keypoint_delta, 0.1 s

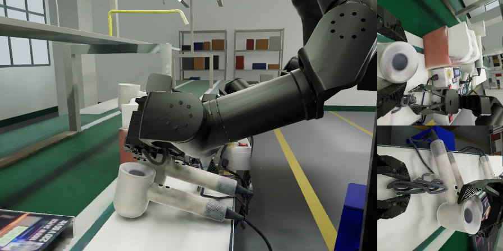R 26 316 809, -32 61 -72, -91 0 41, 31. L -80 232 756, -2 47 88, 98 16 -7, 79. Camera 339, 0 21 98, 100 1 0

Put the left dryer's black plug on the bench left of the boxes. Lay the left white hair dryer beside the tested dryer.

R500500500472500512529500487 L502502501459493503539507498
